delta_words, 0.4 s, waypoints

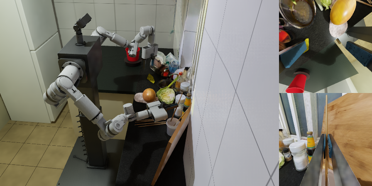R 242 919 1198, 95 -10 30, 30 0 -95, 5. L 77 905 1736, -7 100 -1, -72 -6 -70, 94. Camera 1165, 0 56 83, 100 0 0

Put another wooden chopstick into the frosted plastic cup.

R left 3 down 32 tipaway 0 close 5 L right 2 up 1 near 1
